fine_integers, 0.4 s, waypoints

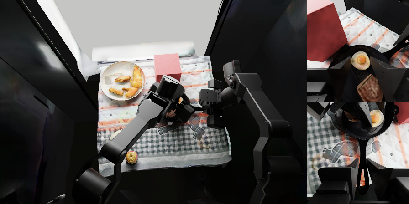R 427 -225 34, 7 36 -93, 98 -20 0, 17. L 478 -118 36, 46 -48 -75, -72 -70 0, 47. Camera 150 -5 765, 41 -2 -91, -8 -100 -1
42656,-22485,3388,-22267,-18114,-4207,1684,47831,-11797,3621,24880,-10521,9458,4722

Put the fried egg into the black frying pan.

42654,-22480,3389,-22255,-18118,-4199,0,47847,-11797,3629,24882,-10513,9469,6096
